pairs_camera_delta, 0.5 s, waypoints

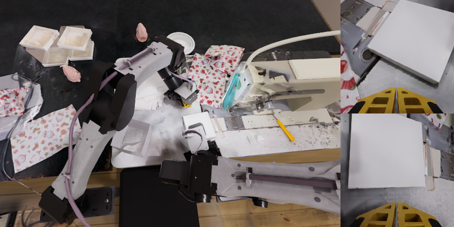R 115 105 531, 22 -29 93, 89 -33 -32, 0. L 70 -34 603, 53 72 44, -74 65 -17, 0. Camera 572, 5 -38 -92

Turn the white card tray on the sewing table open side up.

R: position x=-2 y=+6 z=+16 rotation rx=+4.5 ry=+1.6 rz=+4.4 | L: position x=+13 y=+9 z=+8 rotation rx=-0.3 ry=+1.6 rz=+0.8
